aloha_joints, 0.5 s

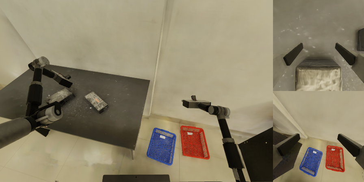R joints 109 -78 -87 -78 17 52 -6, 707 -414 710, 73 1 -69, -1 -100 -3, 82. L joints -138 -90 67 -55 -5 83 54, 805 498 793, 37 -27 -89, -60 -80 -1, 70. Torso joints 530. Base. Camera 145 1 1462, 67 0 -75, -1 -100 0
[-2.400, -1.579, 1.178, -0.960, -0.092, 1.456, 0.951, 0.85, 1.910, -1.358, -1.512, -1.365, 0.289, 0.912, -0.105, 1.00, 0.530, 0.000, 0.000, 0.000]

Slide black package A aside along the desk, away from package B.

[-2.388, -1.571, 1.178, -0.904, -0.101, 1.394, 0.962, 0.84, 1.910, -1.358, -1.512, -1.365, 0.289, 0.912, -0.105, 1.00, 0.530, 0.000, 0.000, 0.000]
